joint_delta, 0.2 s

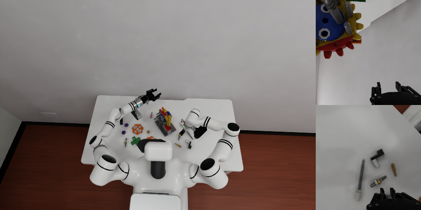R joints 55 80 42 90 72 -74 16, 338 -161 127, 8 7 -99, -69 72 -1, 18. L joints -39 -101 -73 -54 -139 34 96, 561 29 307, 63 -76 -13, 77 64 -4, 42. Camera -157 -18 1373, 50 3 -87, 4 -100 -2

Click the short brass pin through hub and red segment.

R480534471511462509473499 L500500500500500500500499
